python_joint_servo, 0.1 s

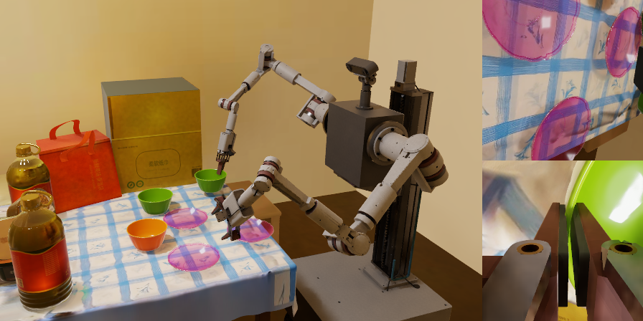R joints 40 37 -54 -103 102 52 -88, 505 -473 97, 27 6 -96, 76 61 25, 3. L joints -142 -74 106 -83 -67 99 -48, 725 254 207, 19 -69 -70, 16 -68 71, 78. Torso joints 387. Base. Camera 1088 1511 905, -31 -89 -34, -94 33 0
right.servo_j([0.691, 0.654, -0.939, -1.802, 1.773, 0.906, -1.540])
right.gripper.move(0.003)
left.servo_j([-2.485, -1.291, 1.845, -1.448, -1.168, 1.728, -0.830])
left.gripper.move(0.078)
torso.move(0.387)
base.move(0.000, 0.000, 0.000)

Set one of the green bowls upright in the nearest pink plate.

right.servo_j([0.691, 0.660, -0.930, -1.802, 1.767, 0.908, -1.532])
right.gripper.move(0.000)
